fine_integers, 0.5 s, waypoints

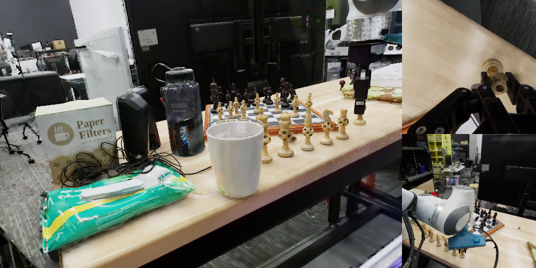R 292 -91 72, -1 0 -100, -49 87 1, 25. Camera -72 584 266, 83 -46 -33, -51 -85 -9
29191,-9061,7190,7860,-30314,-62,2541

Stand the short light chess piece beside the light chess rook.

29473,-9929,5274,8052,-30310,28,9
